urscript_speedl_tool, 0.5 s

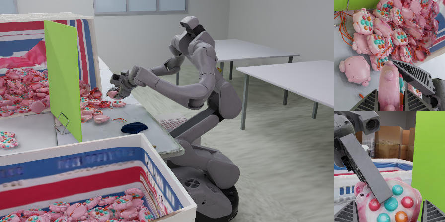R -300 568 1825, -20 10 -97, -98 -7 20, 88. L -291 556 1806, -47 53 71, 19 -72 67, 33. Base. Camera 760, 0 34 94, 100 0 0

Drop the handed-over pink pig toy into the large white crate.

speedl(in_tool([-0.012, 0.022, -0.161, -0.31, -0.17, 0.11]), a=5) # right
rq_move(1) # right
speedl(in_tool([0.022, -0.021, -0.090, 0.06, 0.06, 0.01]), a=5) # left
rq_move(255) # left
set_base([0.000, 0.000, 0.002])
